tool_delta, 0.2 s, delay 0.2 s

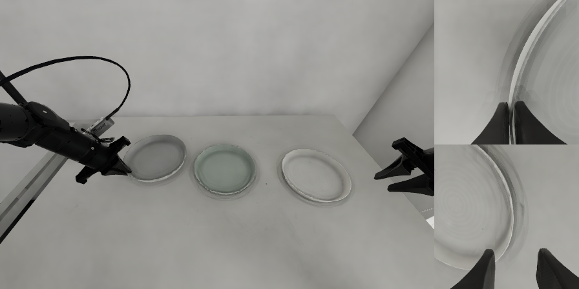R 374 322 213, -29 92 27, 64 40 -65, 27. L -255 385 292, 32 92 23, 72 -39 57, 3. Camera 430, 0 70 71, 100 0 0

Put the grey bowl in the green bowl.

R500500500500500500499 L430598518500488530497
